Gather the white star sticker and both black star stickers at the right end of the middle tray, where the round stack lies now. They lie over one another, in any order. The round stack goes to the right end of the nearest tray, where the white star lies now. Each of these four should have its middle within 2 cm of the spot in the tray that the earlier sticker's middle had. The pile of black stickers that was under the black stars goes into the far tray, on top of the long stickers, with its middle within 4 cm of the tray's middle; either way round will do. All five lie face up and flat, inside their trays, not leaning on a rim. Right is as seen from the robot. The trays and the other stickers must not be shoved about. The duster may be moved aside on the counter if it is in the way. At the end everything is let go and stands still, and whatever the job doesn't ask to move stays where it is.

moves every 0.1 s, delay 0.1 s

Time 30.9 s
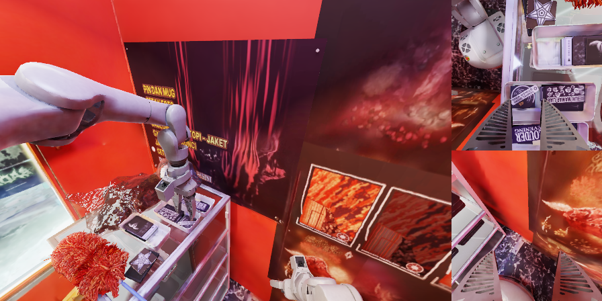C530 R559718346499588548600502498119e548611230 L456649375499600500412500547057e436513319 E500530

hold
hold
hold
hold
hold
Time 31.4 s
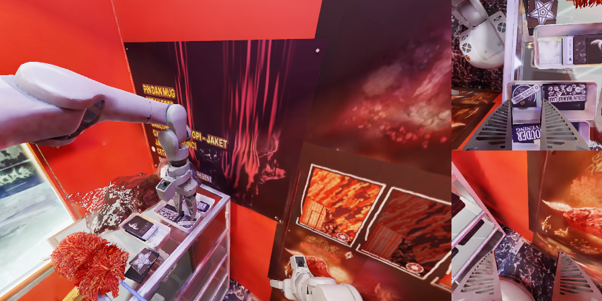C530 R559718346499588548600502498119e548611230 L457648375500600500412500548057e437513319 E500530

hold
L501503500
L501506500
L501515499
L500522500
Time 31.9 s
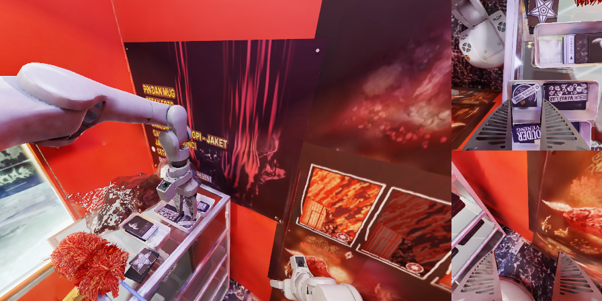C530 R559718346499588548600502498119e548611230 L457649375500600500412500548057e437513319 E500530

L499522499
L499519499
L498513499
L498510499
